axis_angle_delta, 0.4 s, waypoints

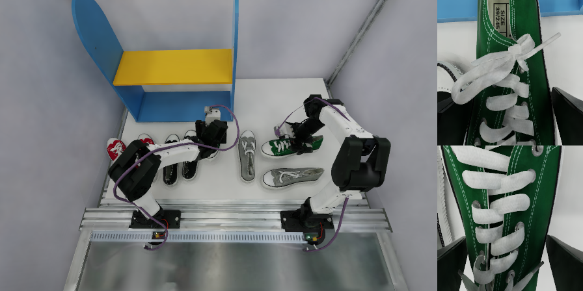R 298 -289 84, -4 34 -94, 100 8 -1, 77. L 367 79 80, 85 2 -53, -1 -100 -5, 79. Camera -110 24 859, 47 3 -88, 0 -100 -3

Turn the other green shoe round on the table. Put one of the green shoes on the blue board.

right position: 0.4 1.4 -5.2; rotation: 0.30 -0.03 0.95 14.2; gripper: 3.6
left position: 0.4 -0.4 1.0; rotation: -0.68 -0.71 0.19 2.6; gripper: 3.8
